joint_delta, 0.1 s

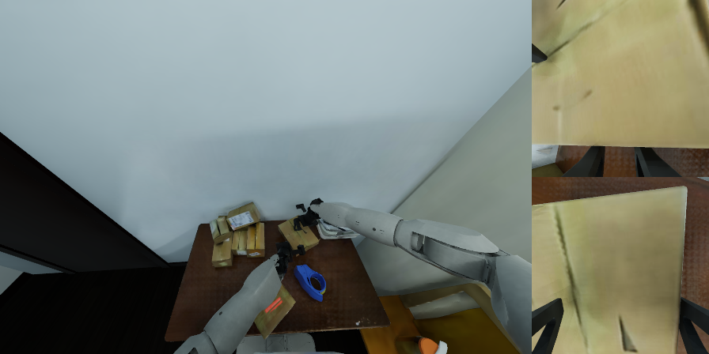R joints -57 -36 92 67 -98 -51 -9, 608 -150 115, 2 26 -97, 36 -90 -24, 89. L joints 5 14 -46 -82 -37 28 11, 517 -61 81, 69 -33 -64, -72 -27 -63, 22. Torso joints -100. Base. Camera 156 61 932, 74 0 -67, 0 -100 0

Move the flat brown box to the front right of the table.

R503502500505491493503500 L501498499498500497501501 B500500500
